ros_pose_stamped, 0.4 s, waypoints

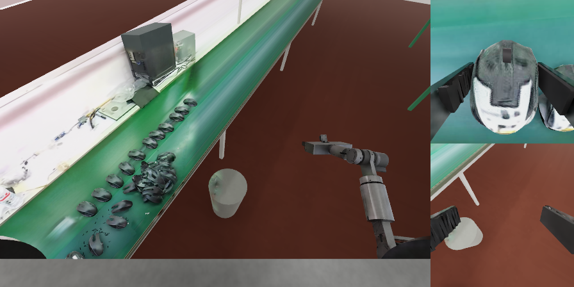R 699 -505 337, 73 0 -69, 1 -100 0, 96. L 65 803 51, 15 22 -96, 82 -57 0, 64. Base. Camera 63 2 1153, 61 -1 -79, 0 -100 1
right_pose: {position: {x: 0.6986, y: -0.5054, z: 0.3372}, orientation: {x: -0.919, y: -0.004, z: -0.395, w: 0.001}}
right_gripper: {position: 0.0960}
left_pose: {position: {x: 0.0651, y: 0.8031, z: 0.0508}, orientation: {x: -0.878, y: -0.459, z: -0.120, w: 0.060}}
left_gripper: {position: 0.0644}
base: {forward: 0.0000, left: 0.0000, turn_left: 0.000}

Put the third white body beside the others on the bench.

right_pose: {position: {x: 0.6987, y: -0.5051, z: 0.3374}, orientation: {x: -0.919, y: -0.004, z: -0.395, w: 0.001}}
right_gripper: {position: 0.0949}
left_pose: {position: {x: 0.0434, y: 0.7868, z: 0.0393}, orientation: {x: -0.875, y: -0.466, z: -0.116, w: 0.062}}
left_gripper: {position: 0.0611}
base: {forward: 0.0000, left: 0.0000, turn_left: 0.003}
